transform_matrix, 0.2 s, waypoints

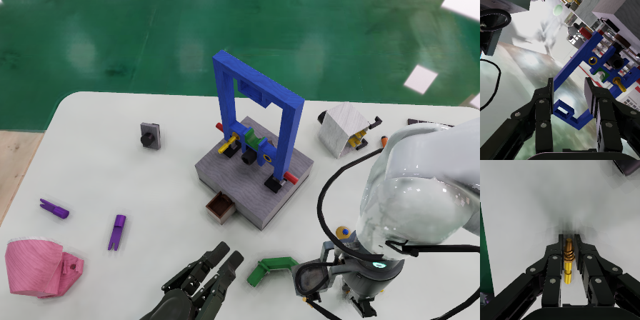R 296 -198 15, -12 -13 -98, 99 11 -13, 12. L 332 32 173, 76 -65 1, 51 58 -64, 34. Camera 238 -3 651, 49 4 -87, 2 -100 -3
right matrix: -0.126 0.985 -0.116 0.296 0.986 0.110 -0.128 -0.198 -0.113 -0.130 -0.985 0.015; gripper: 0.012
left matrix: -0.410 0.507 0.758 0.332 -0.486 0.582 -0.652 0.032 -0.772 -0.636 0.008 0.173; gripper: 0.034

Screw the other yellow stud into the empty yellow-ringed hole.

right matrix: -0.125 0.984 -0.125 0.295 0.986 0.109 -0.129 -0.199 -0.113 -0.140 -0.984 0.026; gripper: 0.000
left matrix: -0.411 0.506 0.758 0.332 -0.486 0.582 -0.652 0.032 -0.772 -0.636 0.006 0.173; gripper: 0.035
